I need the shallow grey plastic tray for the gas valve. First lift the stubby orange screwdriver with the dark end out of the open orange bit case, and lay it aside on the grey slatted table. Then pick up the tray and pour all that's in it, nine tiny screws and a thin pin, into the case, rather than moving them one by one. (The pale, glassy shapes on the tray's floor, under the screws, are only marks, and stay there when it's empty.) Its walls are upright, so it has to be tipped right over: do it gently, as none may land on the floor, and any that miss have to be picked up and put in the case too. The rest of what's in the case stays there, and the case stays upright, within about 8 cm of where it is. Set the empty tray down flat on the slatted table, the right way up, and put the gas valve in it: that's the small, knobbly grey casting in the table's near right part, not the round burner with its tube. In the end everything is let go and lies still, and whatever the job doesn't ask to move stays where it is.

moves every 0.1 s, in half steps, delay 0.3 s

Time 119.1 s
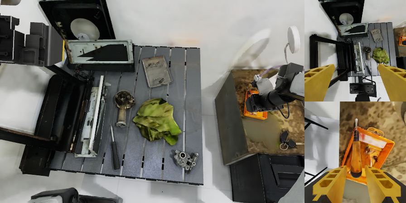C563 R598680331497597523600501509038 L441566309507587550599500487094

R496502499
hold
hold
hold
hold
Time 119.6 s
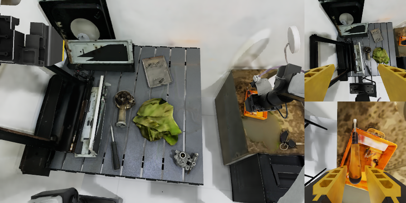C563 R598681332498597524600500509038 L441566309507587550599500487094

hold
R498500500500500500462
R498500498500500500462
R500500498500500500475
R500500498500500500475
R498500498500500500475
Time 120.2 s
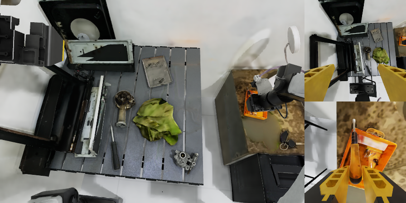C563 R598681332498597524600501507025 L441566309507587550599500487094

R498490498502500498490
R498478498505500497490
R499454496509500495490
R501426496515500493490
R504382503515500493490
R507342515515500493490
R509322520511500496490
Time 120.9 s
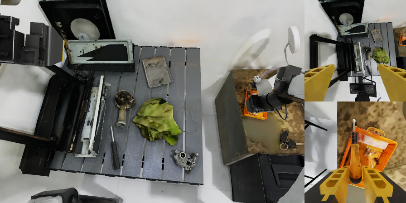C563 R597680330498597526600500507025 L441566309507587550599500487094

R507324517507500497490
R494332525505496497490
R482332535507494495490
R447348548505486495490
R417366557505480495490
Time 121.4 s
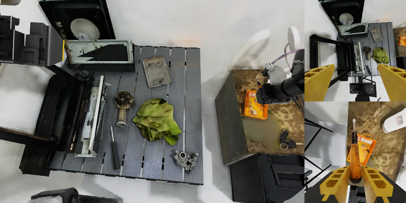C563 R597653329497597524600501507025 L441566309507587550599500487094

R407404555505478495490
R415434546503482494490
R425454538501484494490
R451470528501490494490
R449488526499490496490
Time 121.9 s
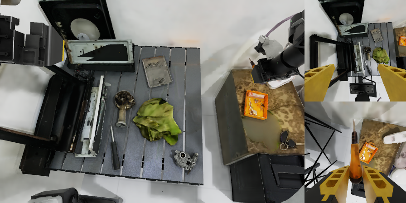C563 R581634338493598521598502521025 L441566309507587550599500487094

R441500522495488495490
R426500528495486495490
R439496522497488495490
R441492524499488496490
R441492526499488494490
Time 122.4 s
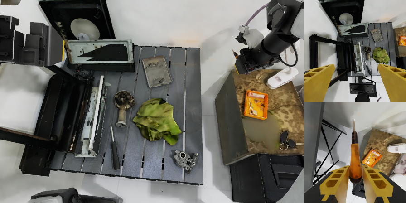C563 R568631344492598519595502530025 L441566309507587550599500487094

R430494531499484494490
R439496522499486496490
R439496522499488496490
R439494524499488496490
R428494532499484496490
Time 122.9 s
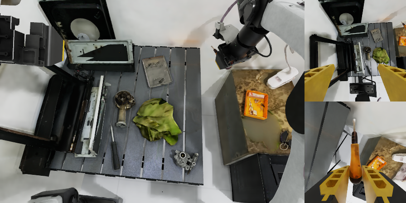C563 R553631349491598517592501540025 L441566309507587550599500487094

R439496522499486496490
R439498524499486496490
R437500524499486496490
R432502531501486496490
R440504520501488496490
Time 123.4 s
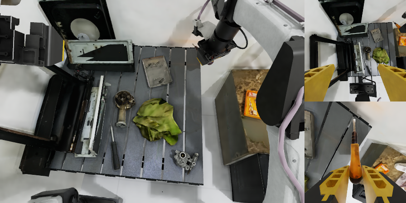C563 R540631354490599514587502548025 L441566309507587550599500487094

R459518513501490496490
R478526508501494496490
R489530506501496496490
R488528508
R487526502499496496490
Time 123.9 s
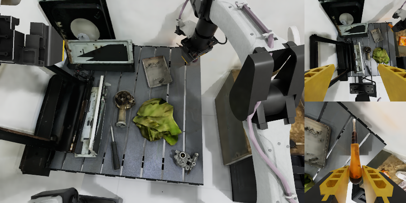C563 R529634358489599512584502555025 L441566309507587550599500487094

R489528496497496495490
R488528498497496495490
R490518500499496496490
R489516502
R489512504503496496490
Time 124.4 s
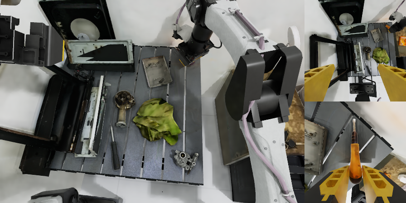C563 R527639359489599512583502556025 L441566309507587550599500487094

R491506505503496496490
R494502501
R496502497
hold
hold
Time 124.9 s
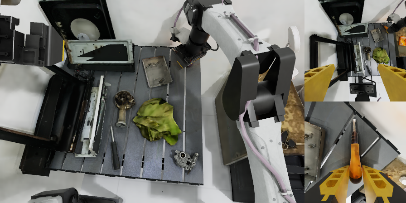C563 R526642360489599512583502556025 L441566309507587550599500487094

hold
hold
hold
hold
hold
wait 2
